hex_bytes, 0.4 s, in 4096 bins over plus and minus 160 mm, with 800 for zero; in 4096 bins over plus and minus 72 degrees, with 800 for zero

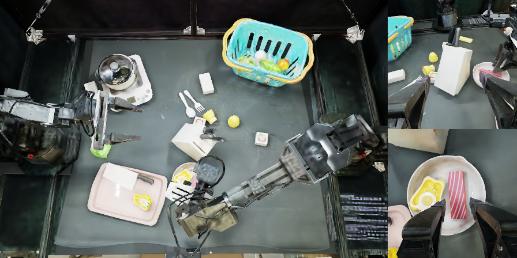R 4 859 122, 7 86 51, 91 15 -38, 31. L -151 715 269, 97 22 -2, -3 5 -100, 68. Camera 903, 0 94 33, 100 0 0

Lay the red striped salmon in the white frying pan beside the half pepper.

7FB7FA54C7F580480B000800800800800800800000
